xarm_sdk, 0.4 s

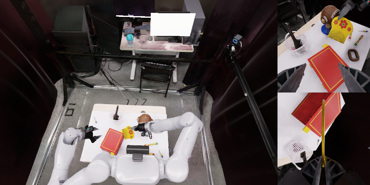R 346 75 255, 9 87 -49, -49 47 74, 3. L 270 319 333, 37 -55 -75, -82 -57 0, 58. Camera -105 -16 1518, 54 3 -84, 4 -100 -1
right.set_servo_cartesian([346.4, 74.8, 254.6, 123.6, 27.6, -168.8])
right.set_gripper_position(32)
left.set_servo_cartesian([270.1, 319.1, 332.9, 179.7, -41.7, -55.3])
left.set_gripper_position(633)

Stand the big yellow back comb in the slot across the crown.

right.set_servo_cartesian([365.2, 54.4, 279.2, 140.0, 30.2, -149.7])
right.set_gripper_position(0)
left.set_servo_cartesian([269.9, 318.9, 332.8, 179.7, -41.7, -55.3])
left.set_gripper_position(627)
